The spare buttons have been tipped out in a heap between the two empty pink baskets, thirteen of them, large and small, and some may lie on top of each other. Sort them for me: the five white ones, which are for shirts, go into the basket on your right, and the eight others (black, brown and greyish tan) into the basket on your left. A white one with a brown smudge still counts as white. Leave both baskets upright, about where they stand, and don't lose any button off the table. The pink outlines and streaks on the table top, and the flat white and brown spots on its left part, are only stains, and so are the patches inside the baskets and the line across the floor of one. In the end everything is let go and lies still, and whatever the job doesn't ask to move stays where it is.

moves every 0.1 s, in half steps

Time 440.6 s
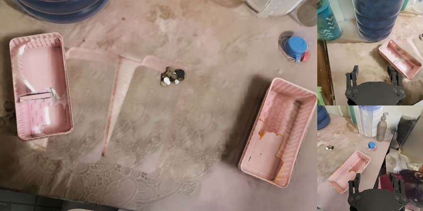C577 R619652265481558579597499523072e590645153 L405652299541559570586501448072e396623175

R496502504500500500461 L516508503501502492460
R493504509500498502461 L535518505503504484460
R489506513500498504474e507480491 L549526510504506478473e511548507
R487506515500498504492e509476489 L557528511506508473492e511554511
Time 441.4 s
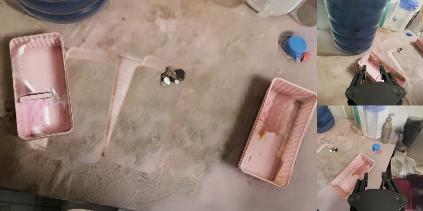C577 R614654270476556579596504526034e593643154 L430663304567536564574477436034e395635182

R478512524501496506500e512490503 L603542529498524472500
R474516522499494506500 L611540528496528474500
R470514523499492506500 L619538530494536482500
R472512525501492506500 L623536529493540489500
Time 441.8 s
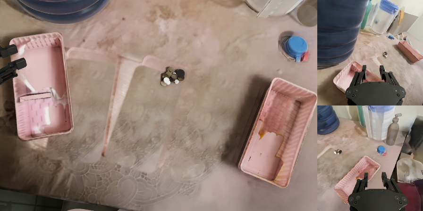C577 R609657275470555578595508530034e596643155 L453671310585526546553464423033e387640201

R470512527501492508500 L619530528490542497500
R468512527499492508500 L613526524488542505500
R466512527499492506500 L602516517491540513500
R466514527499490506500 L595508510491538515500
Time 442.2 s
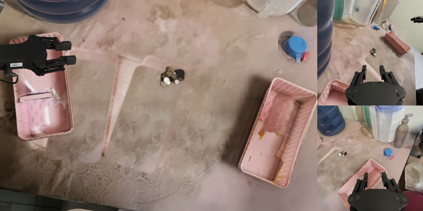C577 R602660280463554576592513536034e600644159 L475677313593534517531458414033e383641229

R466514525499490506500 L589502504494538521500
R466512525499490506500 L587496504494540527500
R464510525497488506500 L591492502495542535500
R464510525497488506500 L592488500497542538500
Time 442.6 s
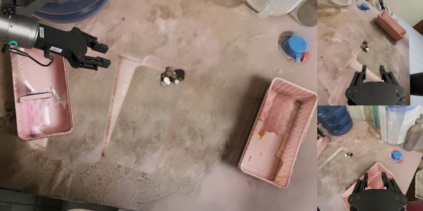C577 R595662285455554571589518543034e605644164 L492679311583555488515458411033e394645253

R464512525497488506500 L596492496508544545500
R464512525496488504500 L596500496517546551500
R464510523498486502500 L596510492532552549500e598422636
R464510523498486504500 L592522494546556548500e607406617
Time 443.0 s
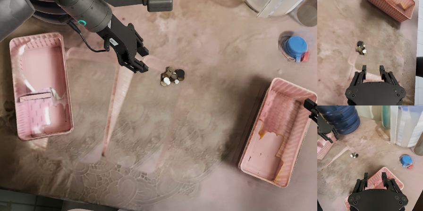C577 R588664290447553566584522550034e610642170 L511682310551583476495475403033e413636280

R466510521496488502500 L570528496551556550500
R468510521496488502500 L558526493548556546500
R470508519496488502500 L542524500543558536500
R472508519496490500500 L533524507539564529500e583420533
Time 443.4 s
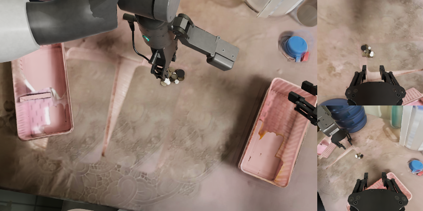C577 R581666294440554559579525557034e616640176 L522688309517598493457501410033e433621294

R473506516496490500500 L523524510528564520500e564430520
R475506514496490500500 L517522513521562514500
R479506512496492500500 L511520511513556511500
R479504512498494500500 L510518503507554509500
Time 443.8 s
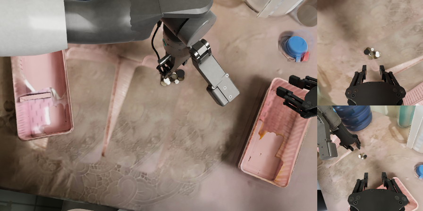C577 R576667296437555554575526561034e619638182 L526691310508600501425506434033e443612296

R483504510498494498500 L507512507503546510500e536460503
R485502507498494498500 L505508506501540510500e538454501
R491502507 L501500516503532508500
R493502507498496500500 L501500512501524506500
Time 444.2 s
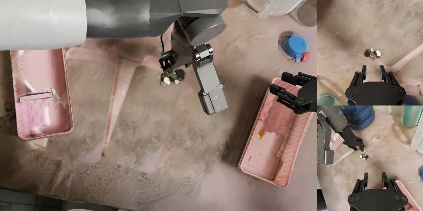C577 R573668298435557551573527563034e621637185 L527693311502600500408501462033e450606296

R494500505 L499500508500512504500
R498500502 Le510482499
Le508482499
L498498504
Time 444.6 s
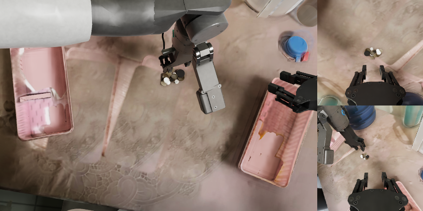C577 R572668298435557550572527564034e622636187 L527693312500600500406500465033e452603296

hold
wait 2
L506502501500478500493
L508506501500456500493
L514508501500434500500
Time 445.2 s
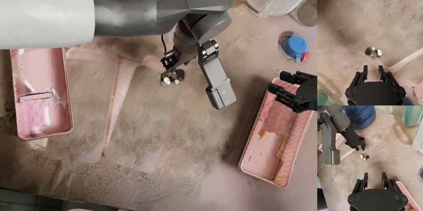C577 R572668298434557550572527564034e622636187 L528694313500600500417500444027e453605296

L516510499500418500500e520508498
L518510498500412500500e520514498
L514510503500414502500
L516510499498430498500
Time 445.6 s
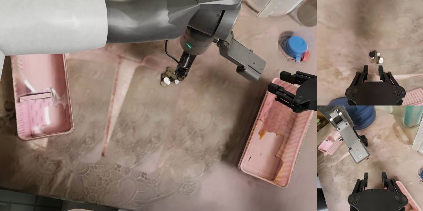C577 R572668298435557550572527564034e622636187 L531696313500600501466500406027e457609296

L514510497498446498500
L508506497498470500500
L506502495498492498500
hold
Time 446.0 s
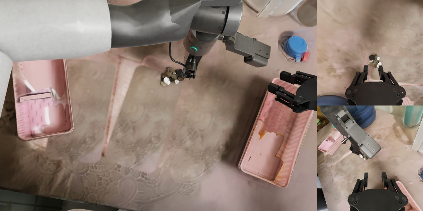C577 R572668298435557550572527564034e622636187 L533697313500600500484500401027e457614295

hold
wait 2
L498516500500494500500
L498532500500490500500
L494548501500490502500
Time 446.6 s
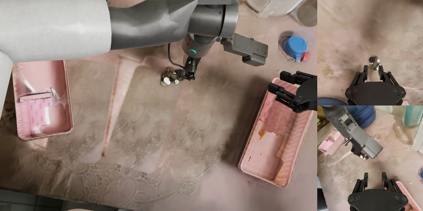C577 R572668298435557550572527564034e622636187 L533701313501600500488500401027e457615295

L496556500500490502500
L498546498500494502500
L498532498
L500522498
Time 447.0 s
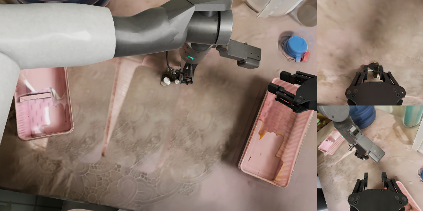C577 R572668298435557550572527564034e622636187 L532708313500600500492500400027e459619294

L500518500e510494499
L500512500e510486501
L497506506
L498504504
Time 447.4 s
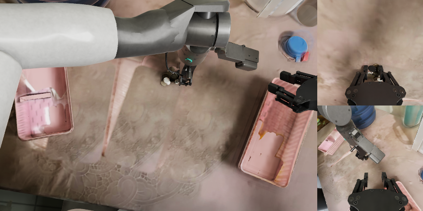C577 R572668298435557550572527564034e622636187 L532711312500600500492500400027e460618294

L502504502
L502506502
L500508500
L500506500e506488501
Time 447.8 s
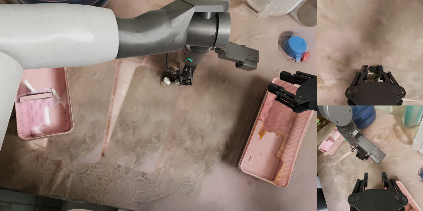C577 R572668298435557550572527564034e622636187 L532711313501600500493500400027e460618294

L500504500e506486501
hold
L498504500
L498504500
L498504500
L498504500
L498504500
L498504500
L498504500
L498504500
L498504500
L498504500
L498506500
L498508500
L498508500
L498508500
L498508500
L498508500
L498508500
L498508500
L498508500
L498508500
L498508500
L498508500
L498508500
L498508500
L498508500
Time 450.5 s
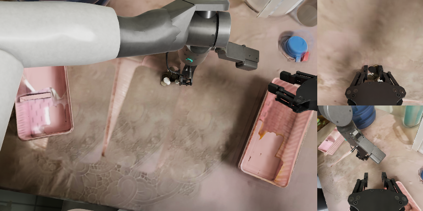C577 R572668298435557550572527564034e622636187 L533711313501600500492500400026e461616294

L498506500500500502488
L498504500500500502488
L498504502502500500492
L498502502
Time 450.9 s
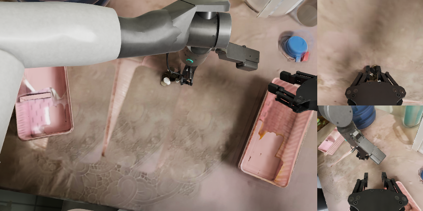C577 R572668298435557550572527564034e622636187 L533711313501600500492500400017e461616294

L496496500
L496488500
L498462500e502460504
L502440502e500442504
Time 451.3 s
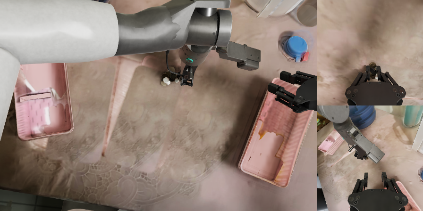C577 R572668298435557550572527564034e622636187 L532709311501600498493498400017e460614295

L499430512
L498430504
L500448504
L500466504
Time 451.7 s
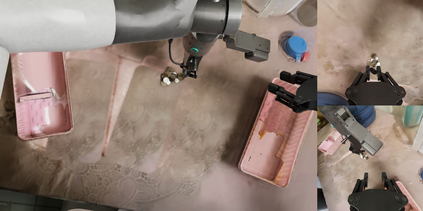C577 R572668298435557550572527564034e622636187 L532696313501600500492500400017e459604295

L498484502e506476497
L500494502e508482497
L498500504
hold
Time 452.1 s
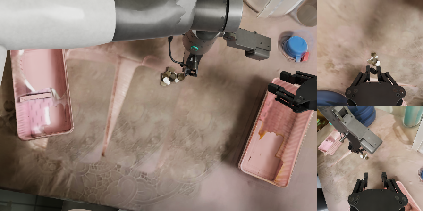C577 R572668298435557550572527564034e622636187 L532694313501600500493500400017e459601295

hold
hold
L480496498500504502500
L457492496500508502500
L432486498500510500500
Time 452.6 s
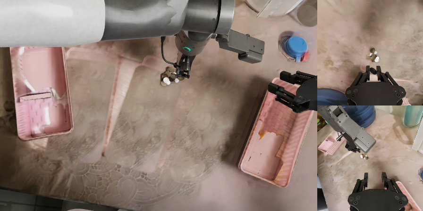C577 R572668298435557550572527564034e622636187 L527693312500600500489500401017e454598295

L415484495500512500500
L397490493500514500500e415446491
L389496490500516500500e410446484
L375496493502518502500
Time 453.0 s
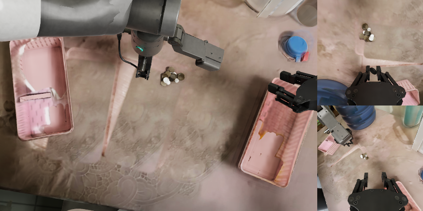C577 R572668298435557550572527564034e622636187 L506692310501600500477500403017e437589293

L372498487500518502500
L370498487500518500500
L372498487500518500500
L376500487498516500500e389502446
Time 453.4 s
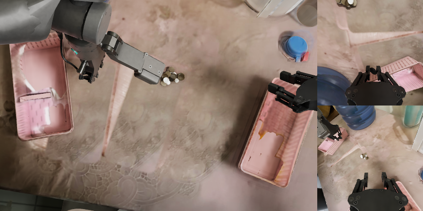C577 R572668298435557550572527564034e622636187 L480691308500600501463501407017e416583285

L382500486498516500500e388520440
L398500485498512498500
L408500486500512500500
L427500490500510500500e431532446
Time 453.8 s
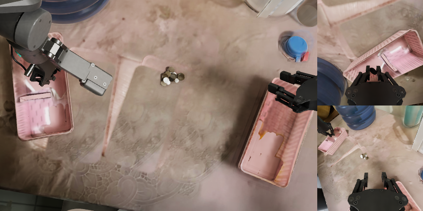C577 R572668298435557550572527564034e622636187 L459691306499600500453500412017e399586273

L443498491500506500500e437546451
L475500494
L496500496
hold
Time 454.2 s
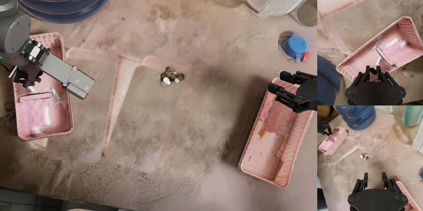C577 R572668298435557550572527564034e622636187 L454691305500600500451500413017e392591268

hold
L500520500
L500538500
L498560498
L498574498e504554518
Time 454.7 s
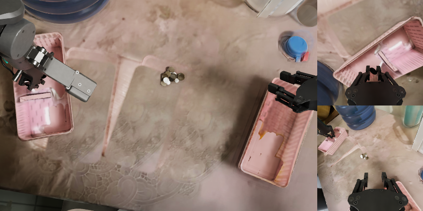C577 R572668298435557550572527564034e622636187 L454700306500600502451501413017e393594270

L498566496e499556512
L499550492
L498528498
L500514500
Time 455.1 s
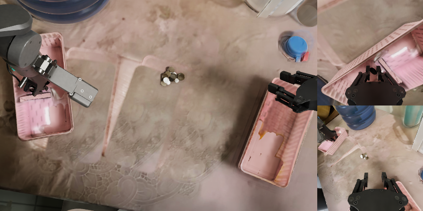C577 R572668298435557550572527564034e622636187 L454708305500600500451500413017e393601272

L500506502500500500516
L500502502500500500516e498510498
L500500502500500500511
hold
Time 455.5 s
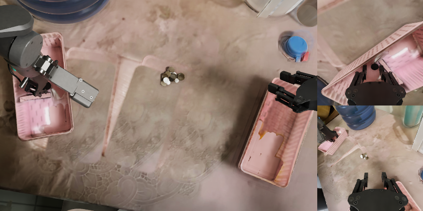C577 R572668298435557550572527564034e622636187 L455709305500600500451500413032e393602272

hold
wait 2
L498490500
L498478500
L502450502
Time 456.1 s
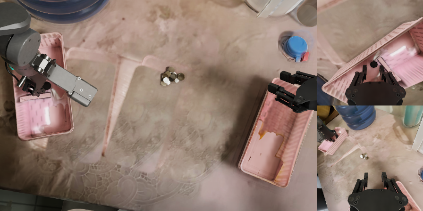C577 R572668298435557550572527564034e622636187 L454706304500600499451499413032e392601271

L502428504
L505428506
L505440506
L524462504502498498493
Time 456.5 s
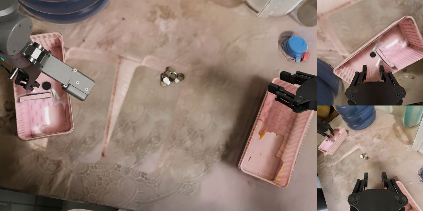C577 R572668298435557550572527564034e622636187 L454693305500600500452500412031e391597269

L547478506502496498493
L571490506500496500495
L585498507500494500500
L603500507500494500500
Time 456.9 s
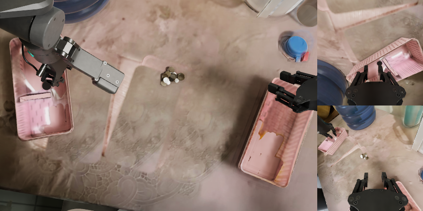C577 R572668298435557550572527564034e622636187 L469691306500600500457500410026e400597278

L613500508500494500500
L623500509502492500500
L629500509500490500500
L633502506500492500500
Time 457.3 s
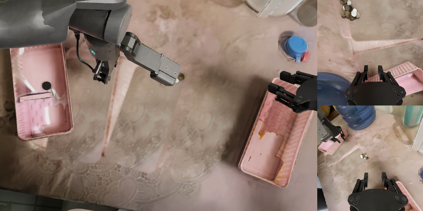C577 R572668298435557550572527564034e622636187 L494691308500600500464500407025e421599290

L633502508500490500500
L627502507500490498500
L623502507500492498500
L609508504500492500500
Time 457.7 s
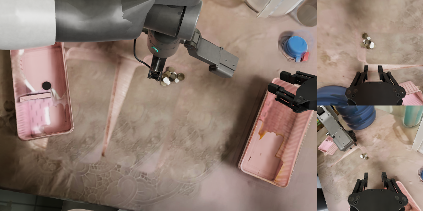C577 R572668298435557550572527564034e622636187 L519692310500600500471500404025e443604296

L599512503500492500500
L577514503500494498500
L562512503500494498500
L532506501
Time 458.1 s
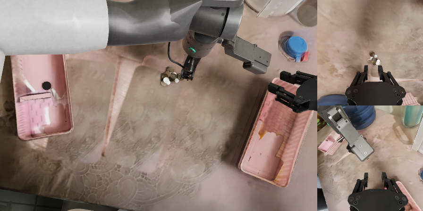C577 R572668298435557550572527564034e622636187 L533694311500600501475501403025e457607296

L514502497e516494497
Le506490499
hold
hold
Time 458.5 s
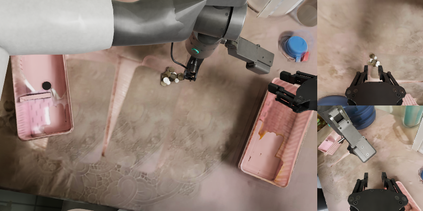C577 R572668298435557550572527564034e622636187 L533694311500600500476500403025e458607295

hold
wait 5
L500520500
L500538500
L498558496
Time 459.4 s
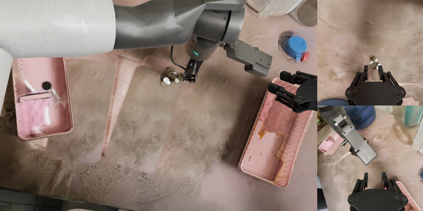C577 R572668298435557550572527564034e622636187 L534699311501600501476501403025e459610295

L498568496
L498562496
L498550496
L498532498
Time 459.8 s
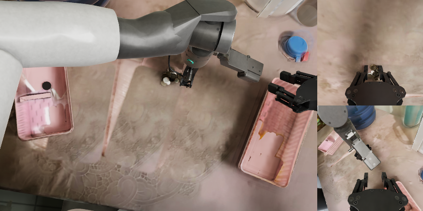C577 R572668298435557550572527564034e622636187 L534709311501600501476501403025e460616295

L498522496
L500514498
L500510498e508494499
L496506500e506490499
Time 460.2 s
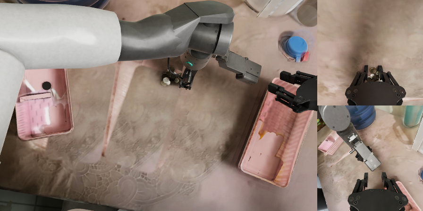C577 R572668298435557550572527564034e622636187 L534712311501600500476500403025e461617294

L492504503
L492504501500502502488
L492504501500500502488
L494504501498500502492
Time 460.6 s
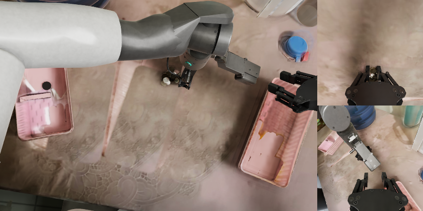C577 R572668298435557550572527564034e622636187 L533712311501600500475500403018e461616294

L496502500498500500495
L496496500500500500495
L496488500500500500495
L500460500500500500505
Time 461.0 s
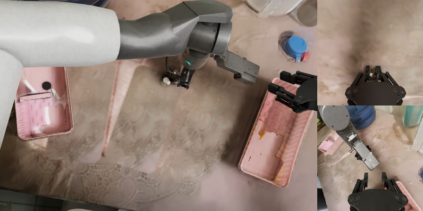C577 R572668298435557550572527564034e622636187 L532710311500600500475500403018e460615295

L502436500
L504424502
L502424502
L502444502
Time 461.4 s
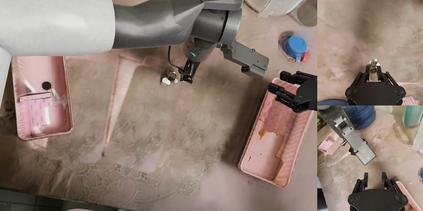C577 R572668298435557550572527564034e622636187 L532698311500600500475500403018e459607295

L502464504
L502484500
L502492500
L502496498e504490500
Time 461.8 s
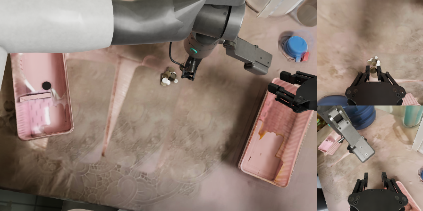C577 R572668298435557550572527564034e622636187 L533694311500600500475500403018e458604295

L502496498
hold
hold
hold
